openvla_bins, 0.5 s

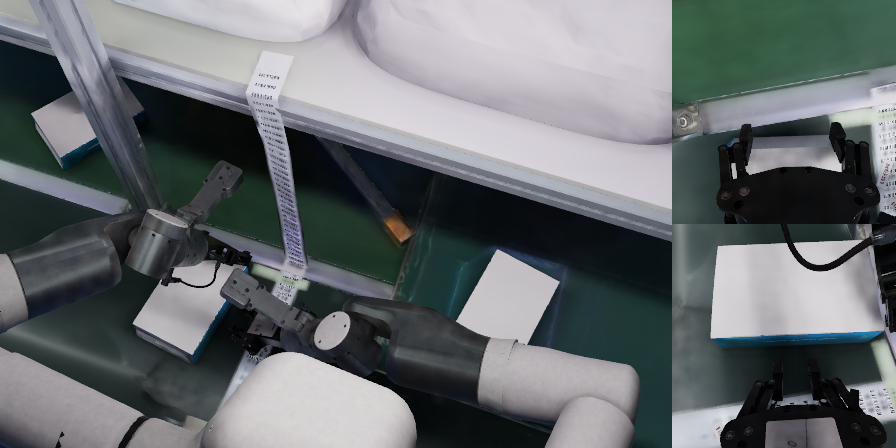R -148 151 1299, -66 -5 75, 47 -81 36, 23. L -183 36 1356, 22 2 98, 88 42 -21, 70. Camera 1279, 0 -43 -90

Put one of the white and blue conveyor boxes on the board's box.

128 128 128 128 128 128 88 128 125 124 128 128 128 255
